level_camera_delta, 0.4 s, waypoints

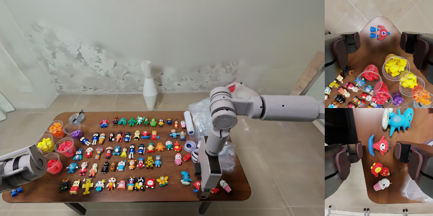R 170 761 286, 0 100 0, 8 0 100, 84. L -703 667 296, -7 99 -7, -70 0 72, 100. Base. Camera 801, 0 68 73, 100 1 0

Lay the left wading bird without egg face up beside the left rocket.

R500479500500500500517 L500500500500500500500 B500500500
